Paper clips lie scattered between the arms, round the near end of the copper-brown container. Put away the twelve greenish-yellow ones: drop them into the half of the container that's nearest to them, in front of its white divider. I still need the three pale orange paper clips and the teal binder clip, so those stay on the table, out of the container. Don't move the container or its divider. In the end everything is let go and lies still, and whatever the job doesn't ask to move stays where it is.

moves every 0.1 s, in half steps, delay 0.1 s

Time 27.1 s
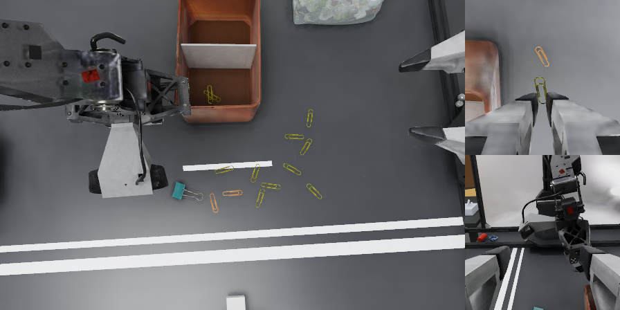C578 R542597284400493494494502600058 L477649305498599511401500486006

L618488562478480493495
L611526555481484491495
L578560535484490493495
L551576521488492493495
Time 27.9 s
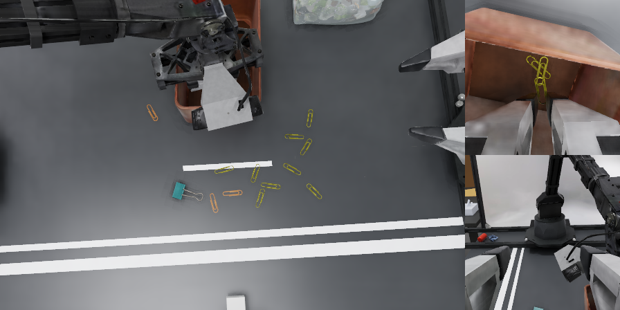C578 R542597284400493494494502600058 L494665315501600498403500474006

L506488500
L504488498
L504486500
L504484500
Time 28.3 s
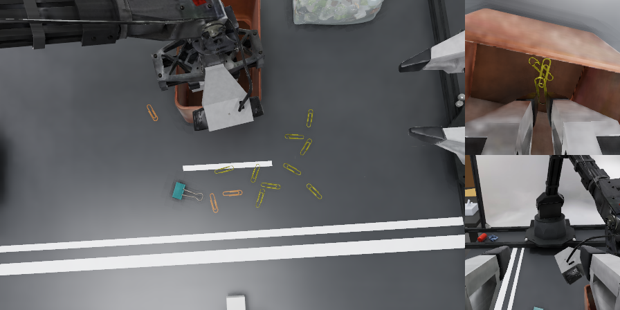C578 R542597284400493494494502600058 L494666315500600498403500475006

L504484500
L504486500
L504488500
L504488500
L504488500
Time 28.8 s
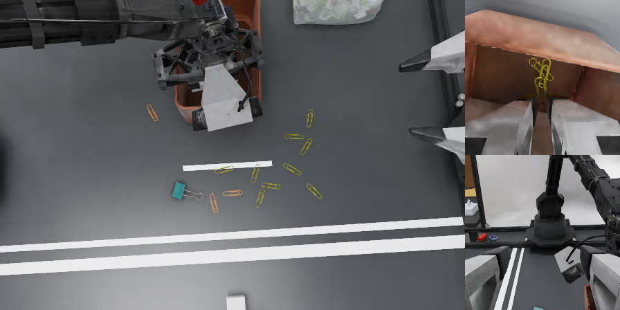C578 R542597284400493494494502600058 L494665315501600498403500475006

L504492500
L502496500
L504496502
L504498502
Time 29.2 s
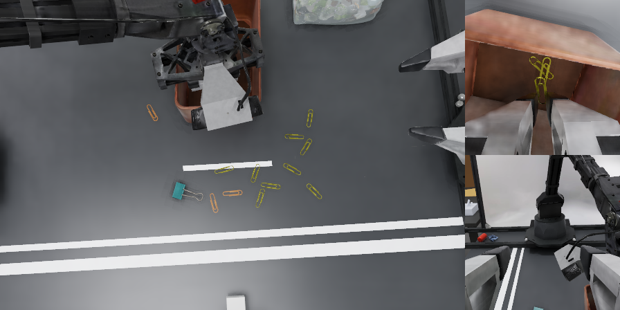C578 R542597284400493494494502600058 L494664315501600498403501475006

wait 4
L500480500500500500514
L500462498500500500507
L501418488
L503384478500504500500
L508396442500506500530
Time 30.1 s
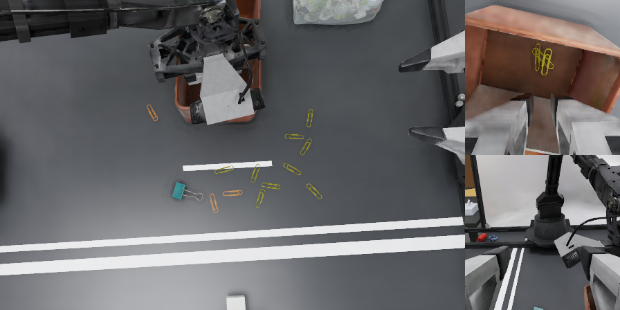C578 R542597284400493494494502600058 L494652314502600498403501476013

L512428413500506500530
L520494375500508500519
L521540359500510502500
L516594371500512502500
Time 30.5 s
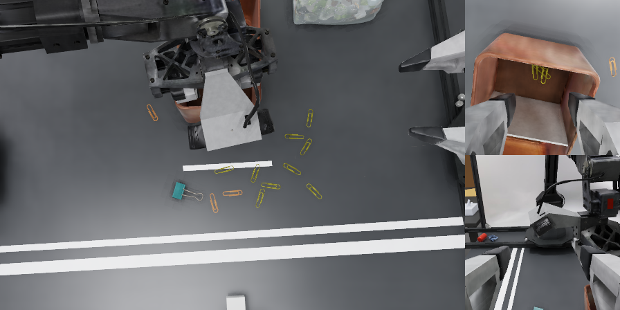C578 R542597284400493494494502600058 L499646295504600499402504480042

L507632390500510504500
L500648432500506506500
L495646460499504508500
L489616481499502508500
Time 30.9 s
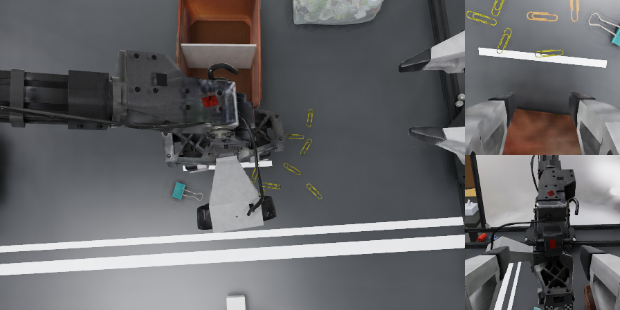C578 R542597284400493494494502600058 L501666283505600498401504485042

L487588487500500506500
L485556491500500506500
L485538491499500508500
L485528491499500508500
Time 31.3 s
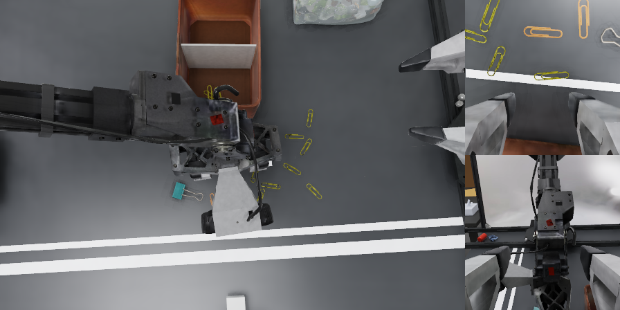C578 R542597284400493494494502600058 L501671283505600498401505485042

L485528491499500508500
L485526491499500508500
L485524491499500508500
L489520491
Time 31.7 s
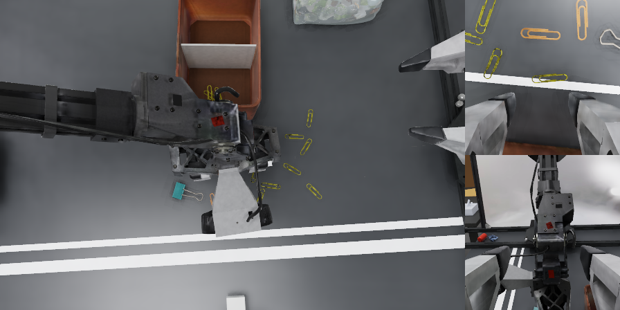C578 R542597284400493494494502600058 L500674283503600498401503485042

L492512493
L494506498
hold
hold
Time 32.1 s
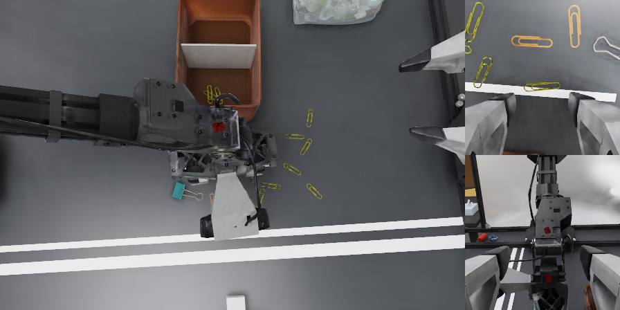C578 R542597284400493494494502600058 L500675282502600498401501485042

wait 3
L498514500500490500500
L496526502500480500500
L496528502500484500500
L498522502500492500500
L500512502
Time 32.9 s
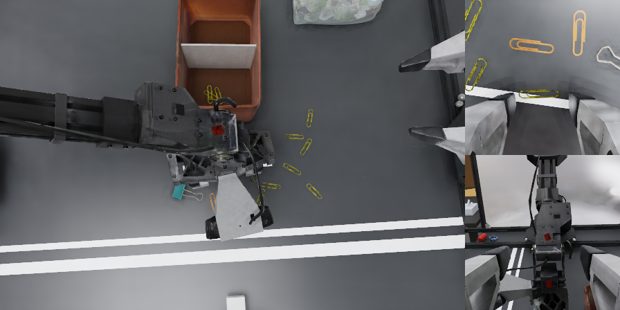C578 R542597284400493494494502600058 L499679282502600498403501476042

L500508502
L500508502
L498506502
L500508502
L500506502
L500506502500500500490
L500506502500500500490
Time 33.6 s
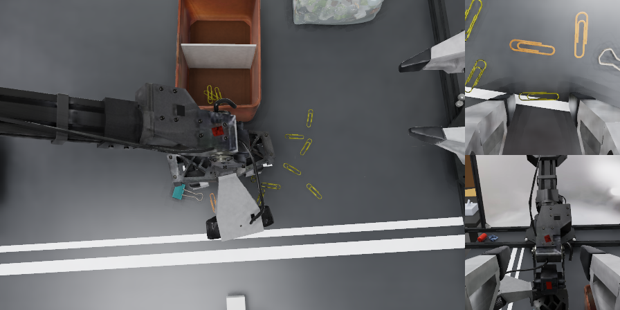C578 R542597284400493494494502600058 L499679282502600498403501476037

L500506502500500500483
L500504502500500500488
L500506502500500500470
L500506504500500500470
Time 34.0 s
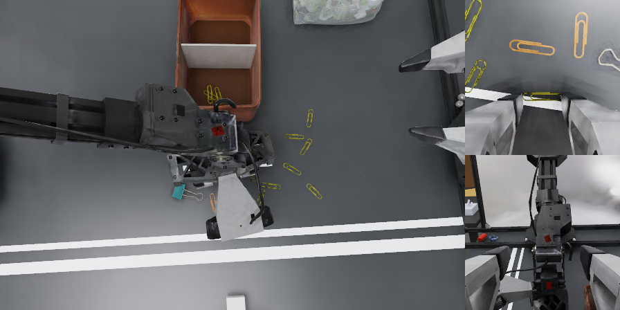C578 R542597284400493494494502600058 L499679282502600498403501476030

L500488498500500500470
L499472490
L501428480
L504386470
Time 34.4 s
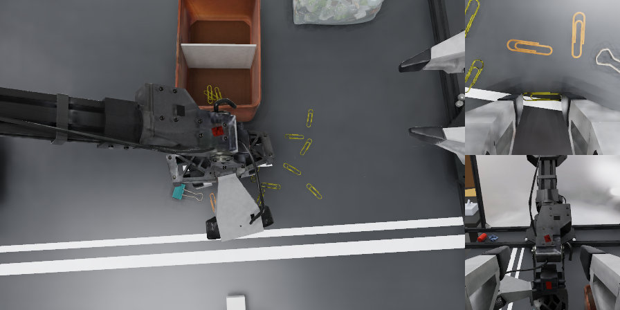C578 R542597284400493494494502600058 L497675281499600498403498475030

L512354497500502494490
L512346529501502492490
L507362579501500492490
L504376621501498492490
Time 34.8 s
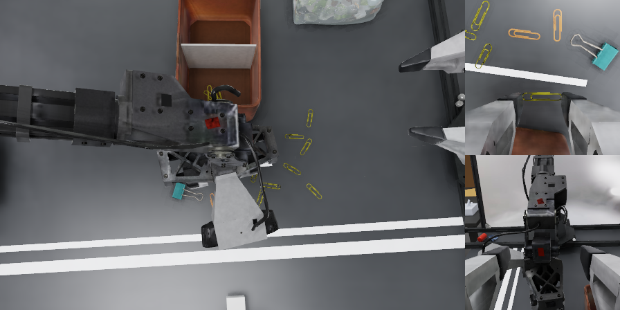C578 R542597284400493494494502600058 L497655285499600498403498477030

L503404640500496494490
L499424646502496494490
L498478622502498494490
L500526600502500494490
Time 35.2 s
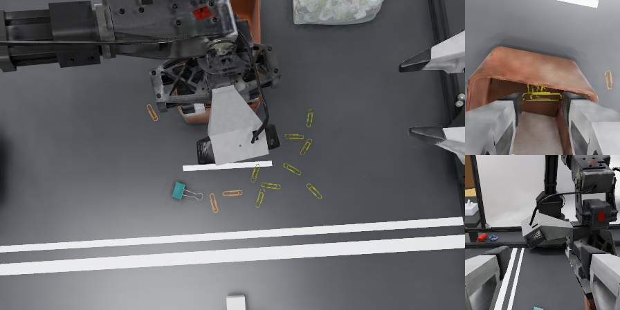C578 R542597284400493494494502600058 L496647308500600498403500476030

L504568564
L502586538
L499572516
L497550508
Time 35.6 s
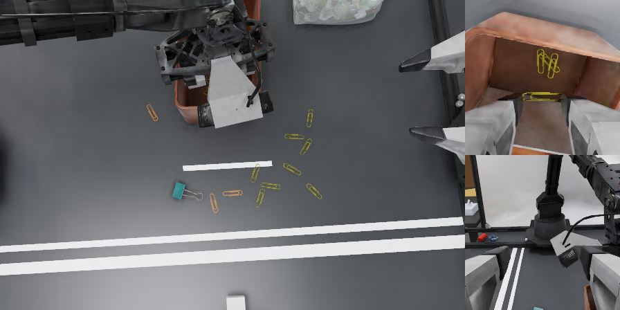C578 R542597284400493494494502600058 L497660313502600498403501476030

L497522508
L499508508
L499498508
L499496508
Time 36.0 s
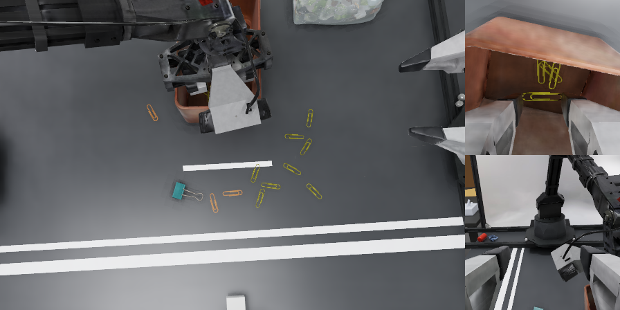C578 R542597284400493494494502600058 L497663313502600498403501476030

L497496508
L500496506
L499496508
L500496506
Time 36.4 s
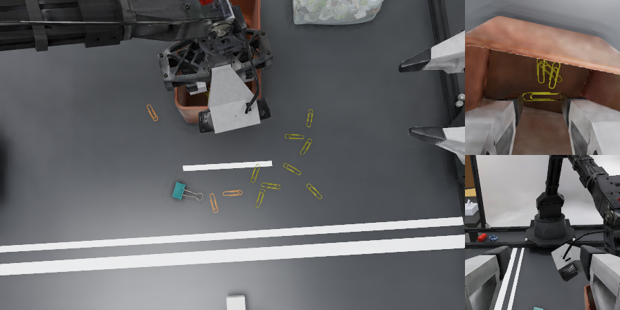C578 R542597284400493494494502600058 L497663314502600499403501476030

L500498506
L500496500
hold
hold
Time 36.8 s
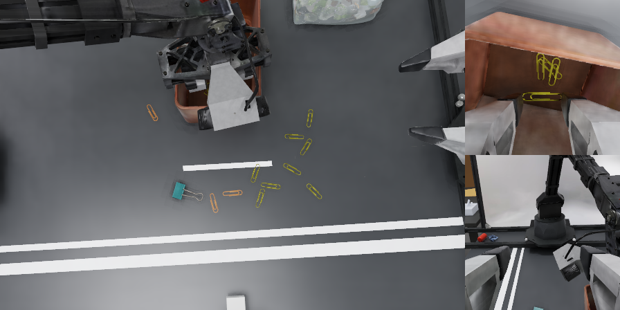C578 R542597284400493494494502600058 L496663314502600499403501476030

R490510497495500492466 L500496500500498500514
R480522495491498481466 L502494500500500500509
R459550483479496459478 L502474498500498500508
R441572476468496440495 L500456500
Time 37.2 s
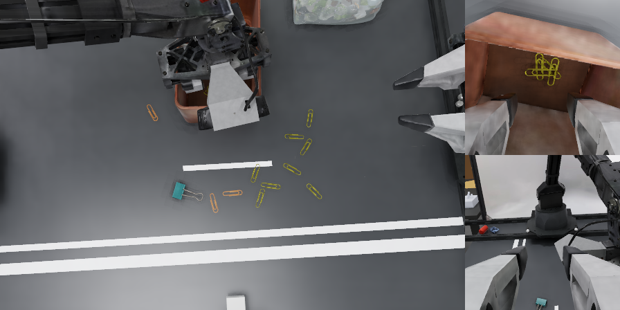C578 R539602284400505494494508600026 L496662314500600498403500476039

R440590470463500427500 L487416491492476493500
R446602468461504423500 L471384482487454489500
R458602469465512422500 L438402468481434485518
R468606468471514420500 L405444454477424484518
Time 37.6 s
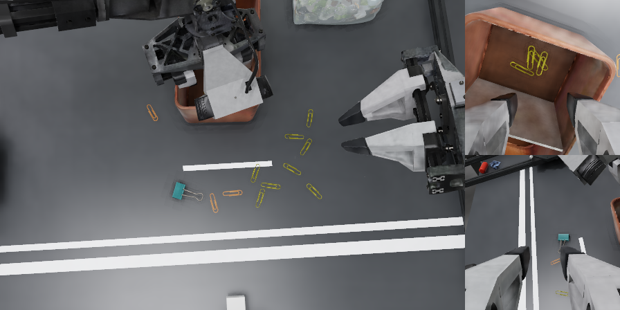C578 R529623278416553490511535593025 L488647310507599491414501449051

R484604471477518420500 L391470443475414478510
R494606474479522420500 L388476439476408474500
R506604474483530421500 L388478437478408471500
R512602475487532421500 L388482439482408469500
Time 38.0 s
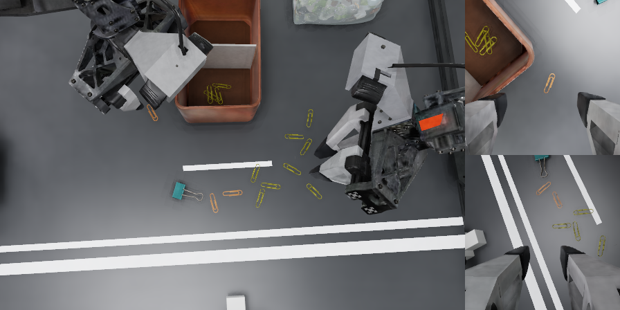C578 R529644274451587492544532584025 L468642301529595488455503411056

R523604477495534422500 L384484436488410469500
R531606480501536424500 L378484434490410469500
R533600486504530438500 L382486434496428474500
R529592488505524452500 L390490435499446480500
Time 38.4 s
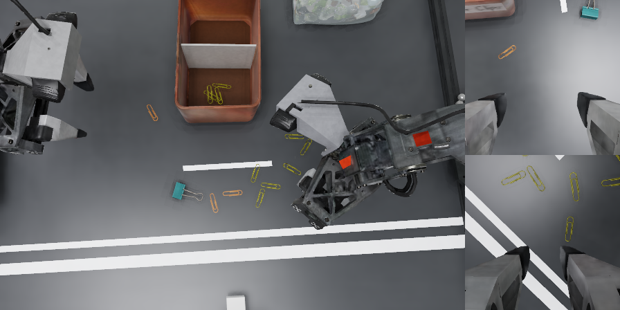C578 R534664271492600499570506571025 L446636289550586504508500400056

R518564493504514472500 L419500453501474490500
R510540495503506488500 L444504468502494500500
R500512496 L471510486
L488512495
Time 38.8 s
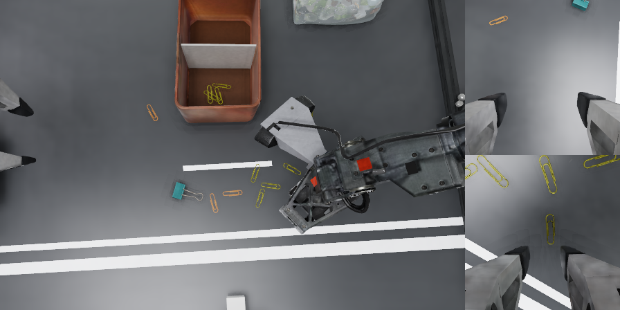C578 R536672271502600500574498568025 L437634284554584509515500401056

R500492498 L498514496
R500490498 L500514498
R500490498 L500514498
R500490498 L500514498
R500490498 L502512498
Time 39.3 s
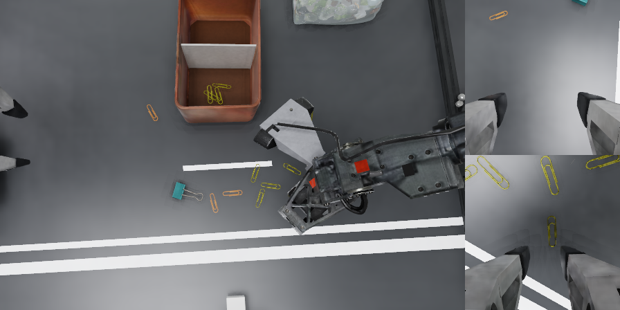C578 R536672270501600500573499568025 L436635284552585508515500401056

R502494500 L502508498
L502504498
hold
hold
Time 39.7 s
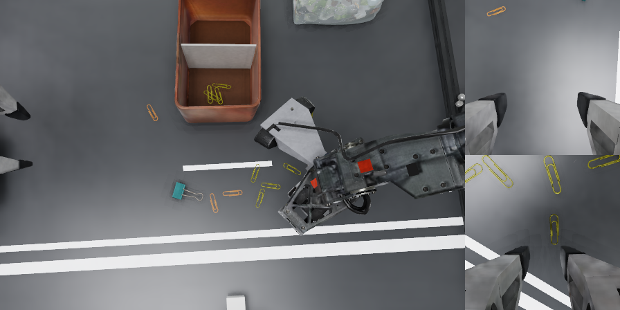C578 R536671270500600500573500568025 L436636284551585508515500401056

hold
hold
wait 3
R505514508500494500500
R511528519500490500500
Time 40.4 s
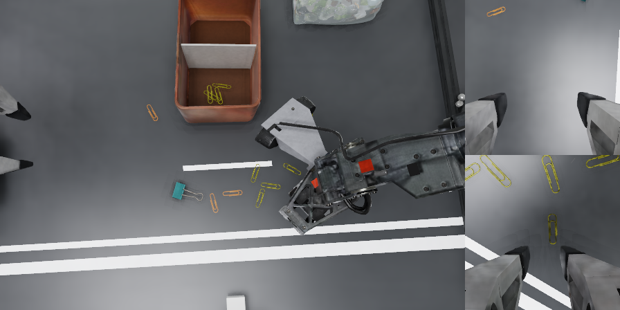C578 R536672271501600500573499568025 L436636284552585508515500401056

R509538517500492500500
R505546512
R503540508
R502530506
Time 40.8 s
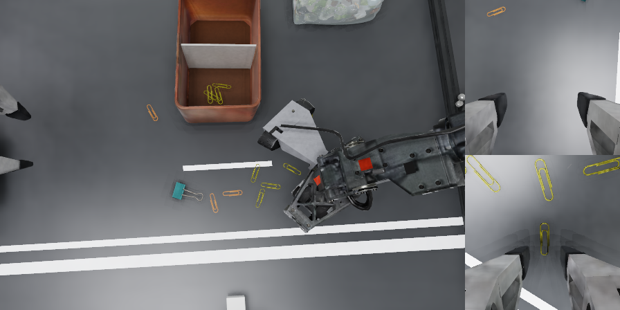C578 R537678272500600500570500571025 L436636284552585508515500401056

R502520506
R502516504
R502512506
R502510506
